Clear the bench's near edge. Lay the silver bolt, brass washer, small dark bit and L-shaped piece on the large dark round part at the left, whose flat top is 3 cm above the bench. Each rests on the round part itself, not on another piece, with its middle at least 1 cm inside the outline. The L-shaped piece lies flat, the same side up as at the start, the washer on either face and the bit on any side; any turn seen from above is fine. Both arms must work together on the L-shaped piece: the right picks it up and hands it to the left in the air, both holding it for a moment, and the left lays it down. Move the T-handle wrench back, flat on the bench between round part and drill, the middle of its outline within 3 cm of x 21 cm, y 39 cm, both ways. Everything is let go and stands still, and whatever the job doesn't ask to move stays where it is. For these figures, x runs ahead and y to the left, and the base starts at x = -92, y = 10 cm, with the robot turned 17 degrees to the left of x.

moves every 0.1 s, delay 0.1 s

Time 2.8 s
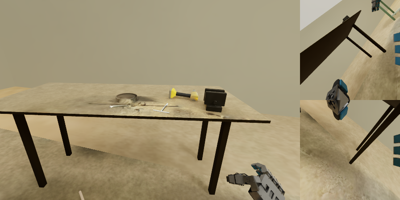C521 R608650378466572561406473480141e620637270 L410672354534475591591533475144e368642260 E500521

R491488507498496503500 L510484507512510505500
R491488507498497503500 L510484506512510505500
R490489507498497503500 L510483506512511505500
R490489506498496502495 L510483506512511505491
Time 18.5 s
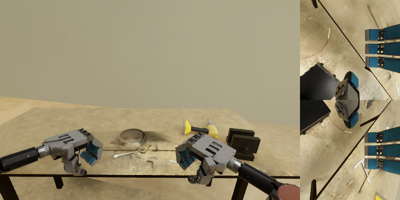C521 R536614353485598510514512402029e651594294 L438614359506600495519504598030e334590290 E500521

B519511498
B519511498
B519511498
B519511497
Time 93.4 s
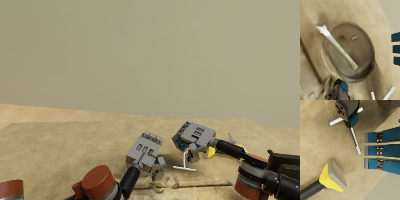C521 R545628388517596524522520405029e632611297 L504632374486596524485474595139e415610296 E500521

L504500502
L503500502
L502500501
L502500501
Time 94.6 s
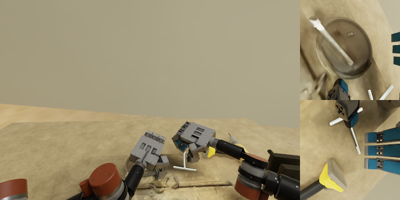C521 R545628388517596524522520405029e632611297 L507631375486596524485474595139e419608296 E500521

hold
hold
hold
L500501500
L501502500
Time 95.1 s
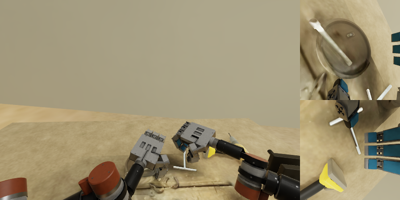C521 R545628388517596524522520405029e632611297 L507630375486596524485474595139e419607296 E500521

L502502499500500499500
L502501499
L501502500
L500502500
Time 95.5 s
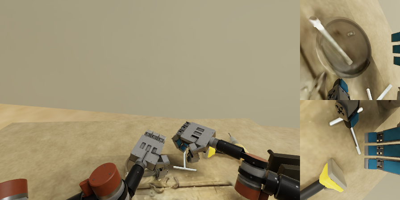C521 R545628388517596524522520405029e632611297 L507631375487596524485474595139e419608295 E500521

L500502500
hold
hold
hold
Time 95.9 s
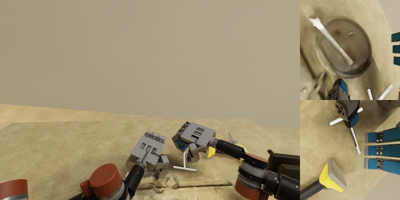C521 R545628388517596524522520405029e632611297 L507632375487596524485474595139e419608295 E500521

hold
hold
L500501499
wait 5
L501501499
L501501498
L501500497
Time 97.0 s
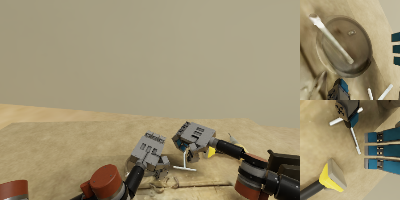C521 R545628388517596524522520405029e632611297 L507632375487596525485474595139e419608295 E500521

L502500497
L502500498
L502500498
hold
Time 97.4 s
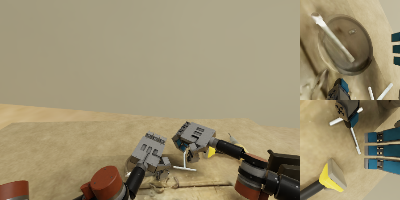C521 R545628388517596524522520405029e632611297 L508632374487596525485474595138e420609295 E500521

L501500498
L501500498
hold
L501500499
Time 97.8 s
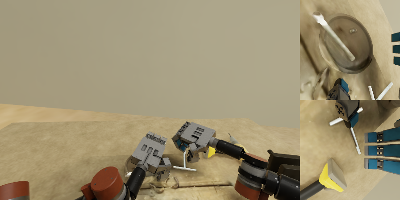C521 R545628388517596524522520405029e632611297 L508632373487596525485474595138e420609294 E500521

L501500498
L501500498
L502500498
L502500498
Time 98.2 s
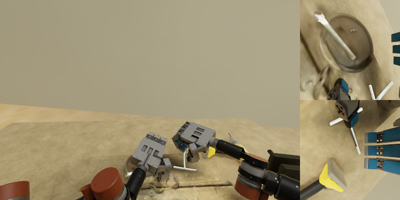C521 R545627388517596524522520405029e632611297 L509632372487596524485474595139e420609294 E500521

R500502501e498500498 L502502499e500499498
Re501498501 Le500501500
R500498499 L501500499e500502499
R501498500 L502500498
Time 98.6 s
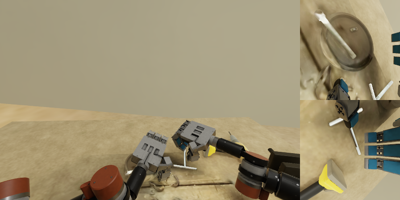C520 R548619392517596524523520405029e636602303 L512623375487596524485474595139e424600299 E500521

L502502499
hold
R500497500
R500496500
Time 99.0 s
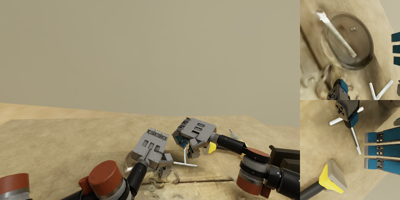C520 R546616391517595524523520405029e636600303 L511620374487596524484474595139e422599298 E500521

R500496500
R500498500
hold
hold
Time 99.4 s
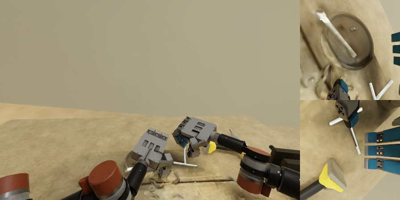C520 R546615391517596524523520405029e636599303 L511620374487596524484474595139e422599298 E500521

hold
L500498500
L500495500
L501496502501502500500
L502499503501504500500
L501501503500504500500
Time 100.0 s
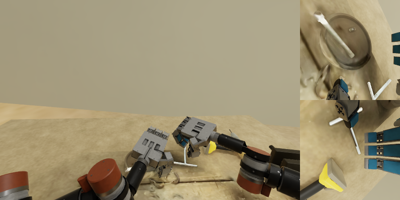C520 R546615391517596524523520405029e636599303 L511619374488596525486473595139e421598299 E500521

L501501503500504500500
L501500503500503500500e496505500
L501500503500502499500e497506499
L501502502500502499500
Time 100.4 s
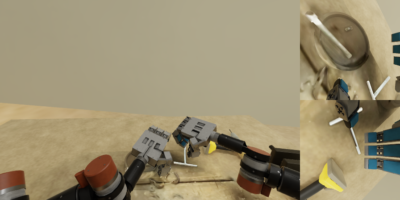C520 R546615391517596524523520405029e636599303 L512618375489596526491473596139e419598300 E500521

L500501502501503500500
L501501503500503500500
L501501503500503500500
L500500502
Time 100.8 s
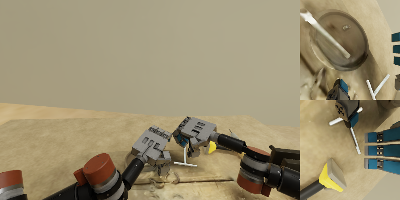C520 R546615391517596524523520405029e636599303 L512619376491596527495473596140e417598301 E500521

L500500502500502500500
L501501501
L500503501e501507497
L500503500e501508496
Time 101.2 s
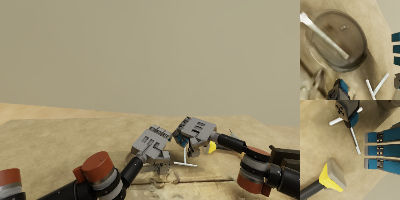C520 R546615391517596524523520405029e636599303 L512619377491596527498472596140e416598302 E500521

L500503500
hold
hold
hold
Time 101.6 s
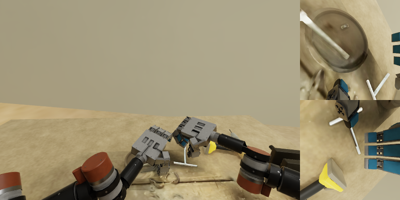C520 R546615391517596524523520405029e636599303 L512619377492596527498473596140e416600301 E500521

hold
L500501499
L500501498499500499500
L500501498
L501501499
L501501498
L501501498
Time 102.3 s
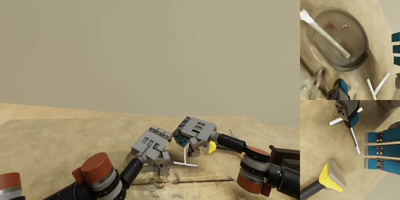C520 R546615391517596524523520405029e636599303 L513620376492596526497473596139e416600301 E500521

L502501498
L502501498
L501501498
L501501498
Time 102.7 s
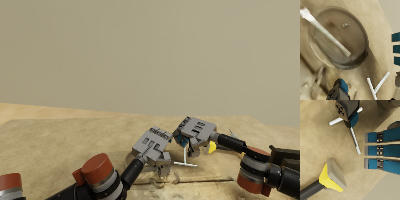C520 R546615391517596524523520405029e636599303 L513620375492596526497473596139e417600300 E500521

L501501498
L502501498
L502501498
L501501498
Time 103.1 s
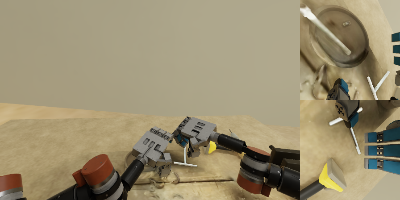C520 R546615391517596524523520405029e636599303 L514620375492596526497473596139e417601300 E500521

hold
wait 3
L500500500
hold
hold
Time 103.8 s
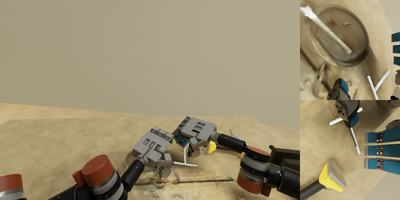C520 R546615391517596524523520405029e636599303 L514620374492596526497474596139e417601300 E500521

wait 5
L500499500
L500497500
L499498501
L499500502500499498500
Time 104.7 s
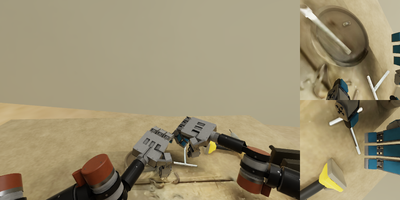C520 R546615391517596524523520405029e636599303 L514619374492596526497474596139e417600300 E500521

L499500502
L498501501500499499500
L498500502500499498500
L499501502
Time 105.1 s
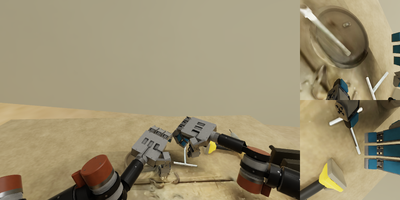C520 R546615391517596524523520405029e636599303 L513619375495596526495474596140e417601300 E500521

L499501502500500499500
L499500502500499498500
L498500502
hold
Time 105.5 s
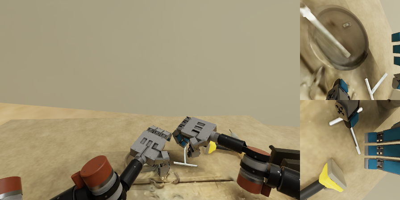C520 R546615391517596524523520405029e636599303 L513619376497596526494474596140e417602299 E500521

L499502500
L500502500
L500502500
hold
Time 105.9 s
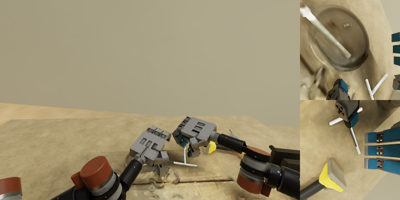C520 R546615391517596524523520405029e636599303 L512619376497596526493474596140e416603299 E500521

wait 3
L501501500
L501502500
hold
hold
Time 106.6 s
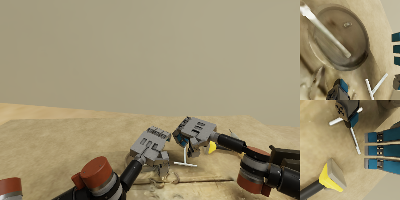C520 R546615391517596524523520405029e636599303 L513620376497596526494474596140e417603299 E500521

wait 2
L499500501501500499500
L498500501
L498501501
L498501502
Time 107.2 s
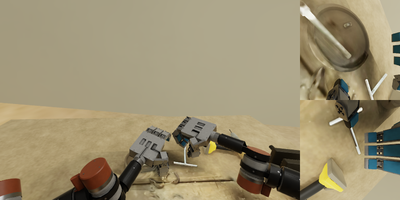C520 R546615391517596524523520405029e636599303 L512620376498596527493473596140e416603299 E500521

hold
hold
L499501502
L498501503
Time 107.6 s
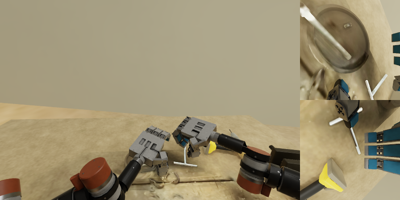C520 R546615391517596524523520405029e636599303 L512620377498596527493473596140e416603299 E500521

L498502502
L499502501
L499503502
L499503502
